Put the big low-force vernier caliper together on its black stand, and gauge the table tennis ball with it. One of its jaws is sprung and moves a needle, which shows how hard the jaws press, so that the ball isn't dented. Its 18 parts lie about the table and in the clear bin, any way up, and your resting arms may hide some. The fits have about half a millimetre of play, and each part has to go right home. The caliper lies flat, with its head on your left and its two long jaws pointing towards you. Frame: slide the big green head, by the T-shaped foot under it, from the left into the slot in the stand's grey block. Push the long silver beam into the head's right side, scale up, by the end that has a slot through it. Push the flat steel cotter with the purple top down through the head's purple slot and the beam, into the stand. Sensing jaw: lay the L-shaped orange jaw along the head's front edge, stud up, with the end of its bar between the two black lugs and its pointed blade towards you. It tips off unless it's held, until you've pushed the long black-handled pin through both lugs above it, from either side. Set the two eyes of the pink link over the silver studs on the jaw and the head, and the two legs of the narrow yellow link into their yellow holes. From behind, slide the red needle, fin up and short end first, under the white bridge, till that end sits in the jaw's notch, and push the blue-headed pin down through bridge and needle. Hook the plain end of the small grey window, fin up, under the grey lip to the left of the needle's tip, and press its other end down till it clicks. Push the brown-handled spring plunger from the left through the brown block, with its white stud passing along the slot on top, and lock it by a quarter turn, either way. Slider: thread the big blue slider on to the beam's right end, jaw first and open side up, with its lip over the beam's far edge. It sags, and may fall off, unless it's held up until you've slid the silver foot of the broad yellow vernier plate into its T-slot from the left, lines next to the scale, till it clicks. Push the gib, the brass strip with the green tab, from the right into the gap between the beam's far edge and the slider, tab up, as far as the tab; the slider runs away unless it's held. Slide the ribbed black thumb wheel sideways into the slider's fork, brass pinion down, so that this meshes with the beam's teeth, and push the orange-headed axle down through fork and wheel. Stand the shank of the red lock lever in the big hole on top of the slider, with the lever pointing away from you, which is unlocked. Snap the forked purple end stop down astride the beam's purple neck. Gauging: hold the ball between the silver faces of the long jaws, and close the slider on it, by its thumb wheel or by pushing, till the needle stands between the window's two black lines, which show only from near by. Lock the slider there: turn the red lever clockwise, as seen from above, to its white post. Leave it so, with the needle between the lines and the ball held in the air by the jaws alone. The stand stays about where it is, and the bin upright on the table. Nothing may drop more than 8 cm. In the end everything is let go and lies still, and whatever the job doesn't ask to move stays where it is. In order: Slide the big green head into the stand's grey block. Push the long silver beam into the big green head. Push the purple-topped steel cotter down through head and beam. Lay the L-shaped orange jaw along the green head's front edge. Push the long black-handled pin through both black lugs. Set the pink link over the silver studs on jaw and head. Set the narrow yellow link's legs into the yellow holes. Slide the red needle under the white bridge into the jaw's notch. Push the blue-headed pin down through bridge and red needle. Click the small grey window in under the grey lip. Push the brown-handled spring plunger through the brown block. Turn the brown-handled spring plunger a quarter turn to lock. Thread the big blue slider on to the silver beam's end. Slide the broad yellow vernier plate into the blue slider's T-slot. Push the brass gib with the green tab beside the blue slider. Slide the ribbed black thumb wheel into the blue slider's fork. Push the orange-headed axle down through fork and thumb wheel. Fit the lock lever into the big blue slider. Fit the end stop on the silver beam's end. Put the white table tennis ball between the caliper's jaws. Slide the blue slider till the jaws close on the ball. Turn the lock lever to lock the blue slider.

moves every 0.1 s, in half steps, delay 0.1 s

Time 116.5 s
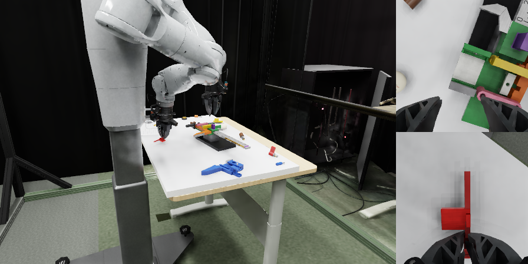C519 R461597528489599512421484559006e507508456 L516575548500600500437500422039e465451561

R534442467519456495495e558466439 L496494491497510501500
R538456460523450493495e558470427 L494488483494520499500
R538476448526444492495 L488480462488538493480
R544490442529438487495 L482474449483552490480
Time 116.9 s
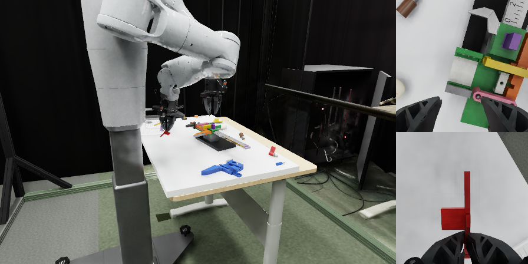C519 R467586521486596526404480520006e519500442 L516573544503600495425499434031e463449562

R546500435528438484495 L474480438480562486489
R545500433526438483495 L474490435478568482500
R545502433528438480495 L469496432479570480500
R548502436530440478495e520444424 L470498433481568477500
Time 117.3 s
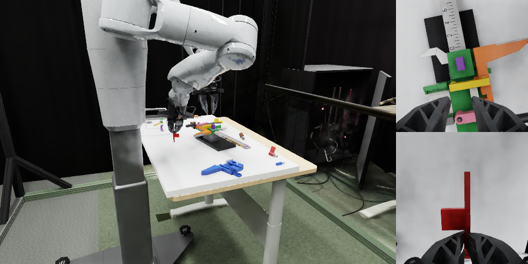C519 R474585511482590539403492475006e526493426 L512570532509597480404503472020e459446563

R547504433529442475495e513442431 L471500431482566473500
R549504434531444472495 L471500431484566469500
R546504432530446469495 L470500430486564466500e496502502
R547506433530448469495 L470500430485562463500e501506503
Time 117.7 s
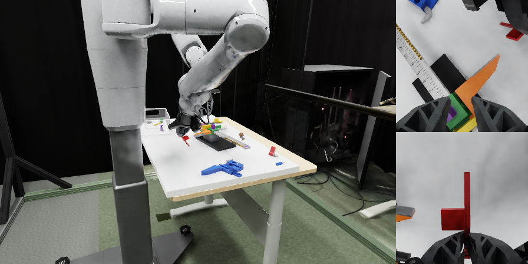C519 R483585500479582553425521437006e529482413 L508570518516591462406525521020e456446565

R545506436528450468495 L469502432486562461500
R546508439527456467495 L470504430487560460500
R539508451523466474495 L469514435489552461500
R532512459518474478495 L470522438490548462500
